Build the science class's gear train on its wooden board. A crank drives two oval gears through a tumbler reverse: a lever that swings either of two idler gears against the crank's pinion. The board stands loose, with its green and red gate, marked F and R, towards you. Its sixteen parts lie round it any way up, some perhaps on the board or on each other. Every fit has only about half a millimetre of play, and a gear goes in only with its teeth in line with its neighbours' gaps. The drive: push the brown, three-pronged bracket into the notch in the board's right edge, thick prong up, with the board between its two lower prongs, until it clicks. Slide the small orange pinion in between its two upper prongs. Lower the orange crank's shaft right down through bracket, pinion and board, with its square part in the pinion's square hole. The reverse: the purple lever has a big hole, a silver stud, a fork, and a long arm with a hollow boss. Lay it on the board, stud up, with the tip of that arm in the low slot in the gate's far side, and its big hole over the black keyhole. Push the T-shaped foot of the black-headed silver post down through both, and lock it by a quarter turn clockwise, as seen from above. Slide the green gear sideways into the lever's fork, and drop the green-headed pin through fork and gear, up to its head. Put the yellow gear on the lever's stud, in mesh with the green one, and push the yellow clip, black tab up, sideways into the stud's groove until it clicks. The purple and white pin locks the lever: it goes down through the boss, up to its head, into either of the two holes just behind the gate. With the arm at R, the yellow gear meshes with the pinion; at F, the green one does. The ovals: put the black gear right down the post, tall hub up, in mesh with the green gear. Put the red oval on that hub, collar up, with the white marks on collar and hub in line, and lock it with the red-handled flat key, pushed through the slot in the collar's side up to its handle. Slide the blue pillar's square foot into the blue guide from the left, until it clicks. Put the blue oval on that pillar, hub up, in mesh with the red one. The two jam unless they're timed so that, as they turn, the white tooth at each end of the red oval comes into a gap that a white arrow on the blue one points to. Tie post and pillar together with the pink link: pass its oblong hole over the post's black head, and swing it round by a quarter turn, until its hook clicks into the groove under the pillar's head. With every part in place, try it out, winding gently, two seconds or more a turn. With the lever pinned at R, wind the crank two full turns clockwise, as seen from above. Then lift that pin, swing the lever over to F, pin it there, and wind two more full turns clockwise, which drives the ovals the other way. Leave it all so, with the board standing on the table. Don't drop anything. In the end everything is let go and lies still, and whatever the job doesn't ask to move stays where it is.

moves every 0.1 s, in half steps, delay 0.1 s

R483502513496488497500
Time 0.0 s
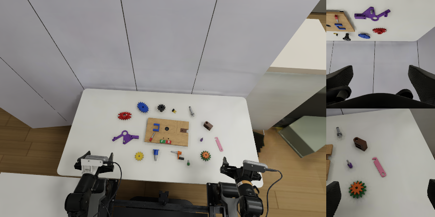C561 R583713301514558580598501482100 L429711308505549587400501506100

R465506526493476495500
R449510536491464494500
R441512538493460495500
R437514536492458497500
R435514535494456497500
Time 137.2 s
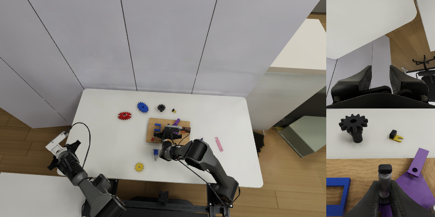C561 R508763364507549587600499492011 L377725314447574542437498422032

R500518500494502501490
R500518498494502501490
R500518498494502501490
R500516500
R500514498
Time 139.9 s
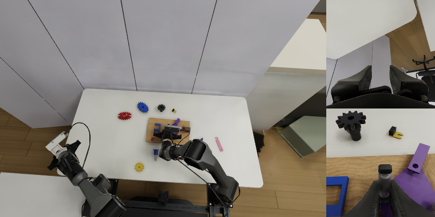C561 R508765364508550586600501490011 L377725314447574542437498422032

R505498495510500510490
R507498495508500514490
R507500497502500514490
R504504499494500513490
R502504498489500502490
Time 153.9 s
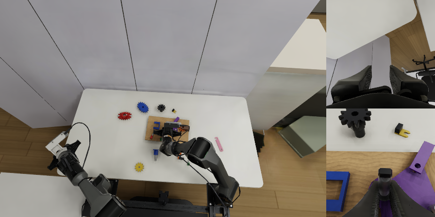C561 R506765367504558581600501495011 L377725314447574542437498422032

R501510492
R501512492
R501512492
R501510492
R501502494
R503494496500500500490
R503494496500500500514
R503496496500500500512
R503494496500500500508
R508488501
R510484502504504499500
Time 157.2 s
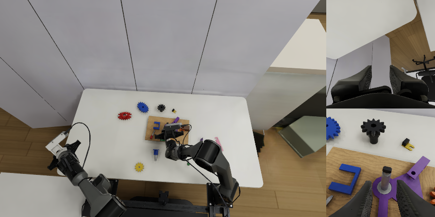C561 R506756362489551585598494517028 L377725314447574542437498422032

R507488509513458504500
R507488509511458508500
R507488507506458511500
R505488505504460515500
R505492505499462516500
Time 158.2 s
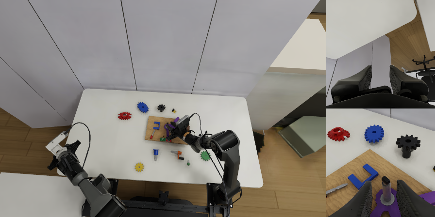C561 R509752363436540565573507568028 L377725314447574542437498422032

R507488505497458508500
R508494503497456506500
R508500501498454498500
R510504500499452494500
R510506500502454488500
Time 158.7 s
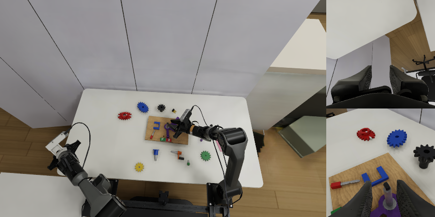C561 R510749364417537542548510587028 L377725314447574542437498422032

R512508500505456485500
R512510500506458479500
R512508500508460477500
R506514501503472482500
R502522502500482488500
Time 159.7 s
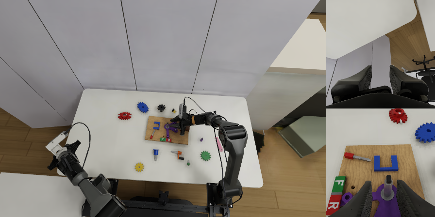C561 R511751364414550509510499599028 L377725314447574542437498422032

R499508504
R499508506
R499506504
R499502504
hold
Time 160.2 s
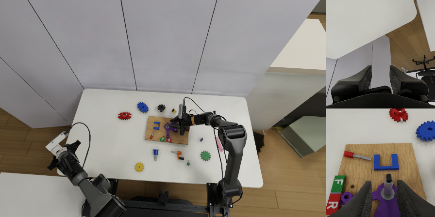C561 R511752364414550509510500599028 L377725314447574542437498422032

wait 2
R491510507
R484520511
R480526513502500500500
R482524511
R488522510
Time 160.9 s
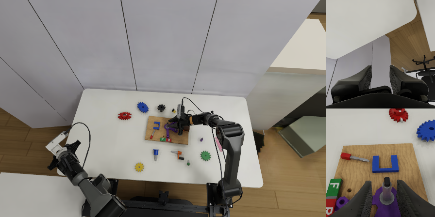C561 R508755365413549508510501599028 L377725314447574542437498422032

R490520508
R491518507
R491518507504502499500
R491518507
R495516507
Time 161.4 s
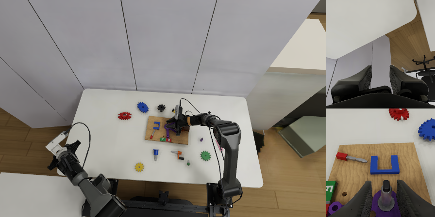C561 R505758366413549509510501599028 L377725314447574542437498422032

R499512506
R501506504
R501504504
R501504504
R502504502503500496472
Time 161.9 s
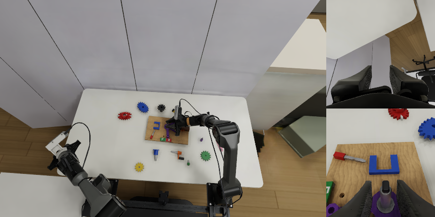C561 R505760366413548509511501599028 L377725314447574542437498422032

R502504502502500498472
R502502502502500498487
R500502502502500498489
R502500502500500498489
R502502502500500498489
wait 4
R500500502500516500490
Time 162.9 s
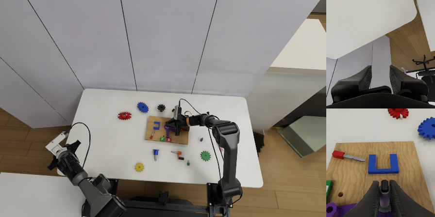C561 R505760367413549509511500599011 L377725314447574542437498422032

R500498502500532502490
R500498502500542502490
R499498504502546502490
R501498504502546502490
R501498504500548502490
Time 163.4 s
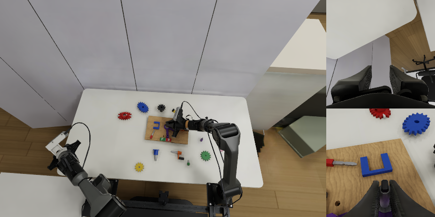C561 R504760367418549529533499595011 L377725314447574542437498422032

R503496505500548502490
R503496505500548502490
R506498503500548502490
R506498503500548502490
R508500503500548502490
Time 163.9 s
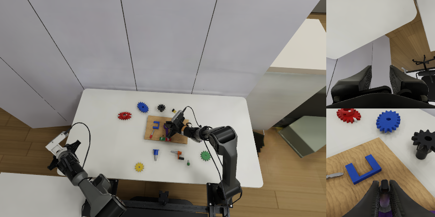C561 R504760369432549554562500579011 L377725314447574542437498422032

R508500501500548502490
R510500502500548502490
R512500500500550502490
R512500500500550500490
R514502500500550500490
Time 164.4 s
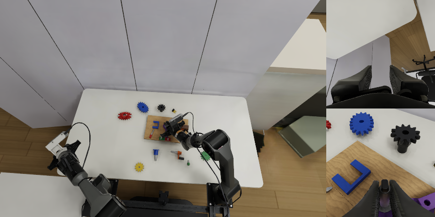C561 R504760369453549573584500554011 L377725314447574542437498422032

R514500500502548500490
R514500502502548500490
R514502502502550500490
R514500500500550500490
R514500500500550500490
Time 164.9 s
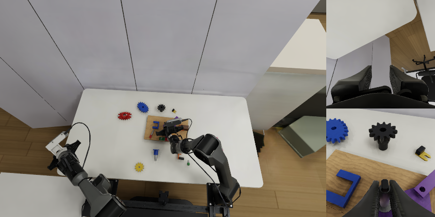C561 R504760370479550584597500523011 L377725314447574542437498422032

R516502499500550498490
R516500499502550498490
R518498499502550498490
R516498499502534498490
R514498498500518498490
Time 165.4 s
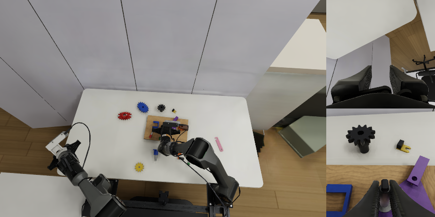C561 R505760370507550586600501491011 L377725314447574542437498422032

R513498498503508496490
R514498500503506496490
R514498500502506498490
R512498500502506498490
R512498500502506498490
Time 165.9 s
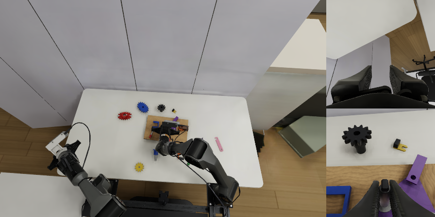C561 R505760370510550586599500488011 L377725314447574542437498422032

R512498500502504498490
R510498502
R508498501
R508498501
R506498501
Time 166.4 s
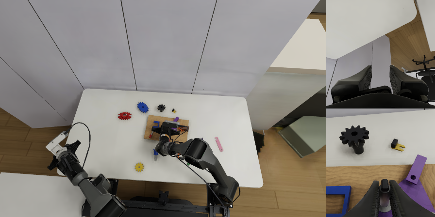C561 R506760370512550586599501486011 L377725314447574542437498422032

R504498501
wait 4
R498500500
hold
R498500500500500500518
R498500500500500500517
R498500502500500500512
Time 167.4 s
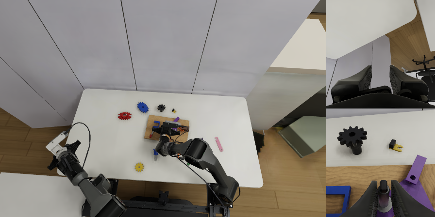C561 R507760370513549586599500485021 L377725314447574542437498422032

hold
R496502499
R496502499
R496502499
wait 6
R497494495
R496484489
R496478485
R495470481
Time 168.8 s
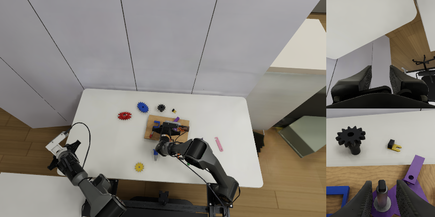C561 R507760369514549586599500485027 L377725314447574542437498422032

R501462472498498502500
R510458465
R534472455492496499540
R554486446486494498540
R555498451486494498536
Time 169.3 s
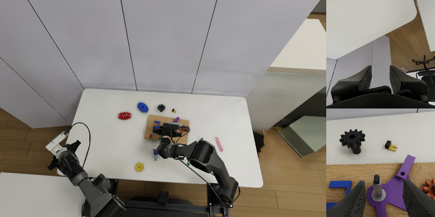C561 R509754363512552585599500486052 L377725314447574542437498422032

R557504451486496500517
R561504450486496502506
R568506445483496503500
R554504457487498504500
R554504457487500506500
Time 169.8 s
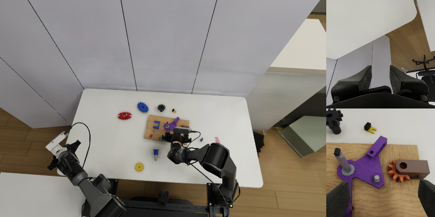C561 R521755352510561579599497489078 L377725314447574542437498422032

R561504454487500506500
R572506447485500507500
R560506458487502506500
R558506459488502508500
R561506454488502508500
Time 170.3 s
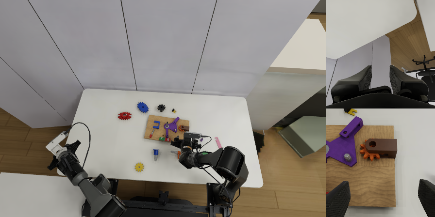C561 R533755343508569572599499490078 L377725314447574542437498422032

R572508447486504510500
R556506459488504508500
R556506457490504510500
R561506452492506513500
R570510447489510514500
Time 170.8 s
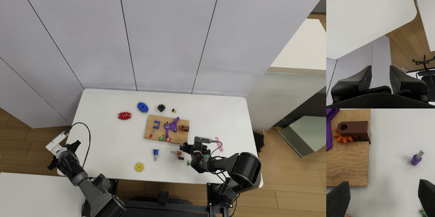C561 R545756334505575566599505487078 L377725314447574542437498422032

R556508457492508513500
R549508464494506511500
R544510467496506511500
R540510468498506512500
R533508473498506510500
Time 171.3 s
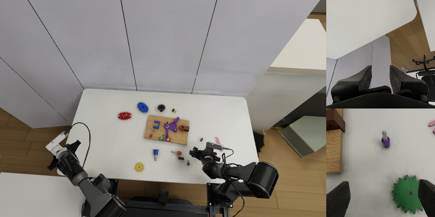C561 R556758326503578562597512480078 L377725314447574542437498422032

R528506478499506508500
R523506482499504506500
R519506485
R514510490
R509514495499500504500
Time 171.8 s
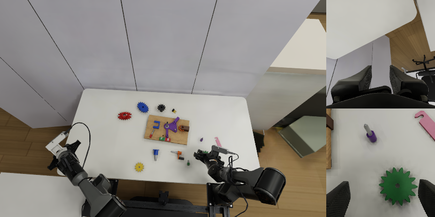C561 R561759323502579562596517476078 L377725314447574542437498422032

R506516499
R504520499
R505516495
R505510495
R507506493
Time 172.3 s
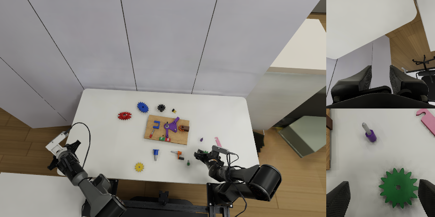C561 R561761324500578562595519476078 L377725314447574542437498422032

R509506493
R507506493
R507506493
R505506495
R505504497
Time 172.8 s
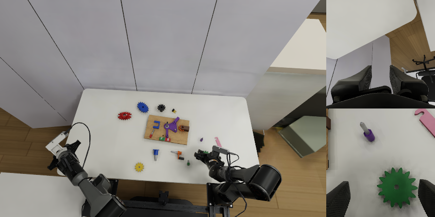C561 R561761323500579562595519476078 L377725314447574542437498422032

R502502498
hold
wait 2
R507514497491504492500
R511526496481508482500
R513532498474510475500
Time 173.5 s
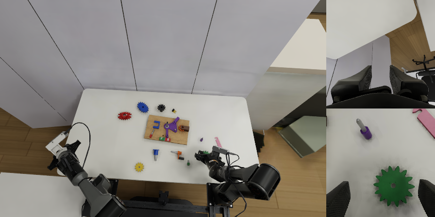C561 R562763322503580559596515475078 L377725314447574542437498422032

R512534500472512475500
R507532505482508485500
R503528509493504495500
R496522511
R491516515
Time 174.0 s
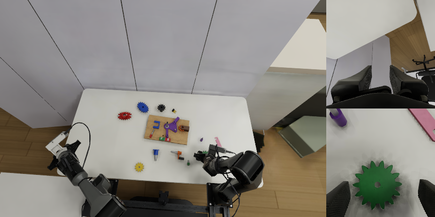C561 R566770322517587547595498469078 L377725314447574542437498422032

R494514513
R496514513
R498510514
R498506512
R497502508502502500500
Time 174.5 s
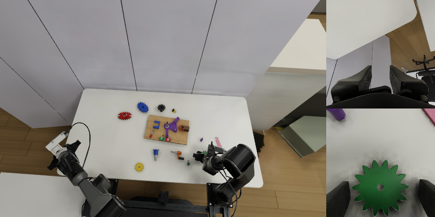C561 R565774322516587546595499469078 L377725314447574542437498422032

R497500504
hold
hold
hold
R498500502500500500460
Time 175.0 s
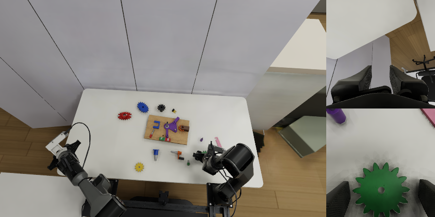C561 R565774323517587546595499469078 L377725314447574542437498422032

R498500502500500500460
R498500502500500500460
R498500502500500502460
R500500502500500502460
R498500500500500502460
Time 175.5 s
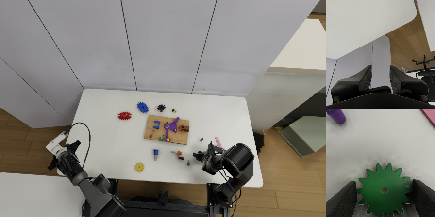C561 R565774323517587546595498468063 L377725314447574542437498422032

hold
hold
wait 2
R500484500 L507502530502512500468
R502470502 L512504559502524500468
R501458506 L521504581502532502483
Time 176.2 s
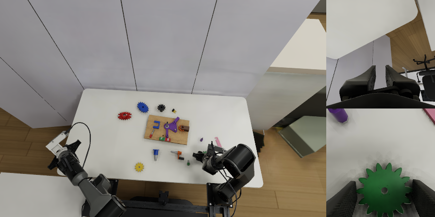C561 R564773323515588545595499470063 L378725316448573543435498424009

R500454510504500501490 L527506590504534503500
R498456510506500503490 L526502586504532503500
R486460522507490509490 L530502582504530503500
R476464532510484514490 L535504581504530503500
R467464541511478516490 L541504582504532503500
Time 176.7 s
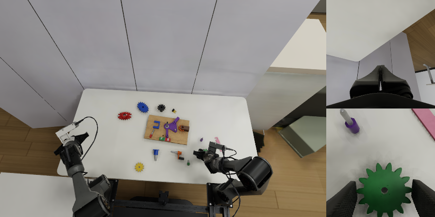C561 R563766324510588547596503472063 L384727333459573555418498442000

R460464546509474516490 L545506579506530503500
R457466549508472514490 L552508576504532503500
R455466551507472515490 L554508574506532501500
R467474537506480511490 L539504555504522501500
R467474539504488515490 L544504552504522501500
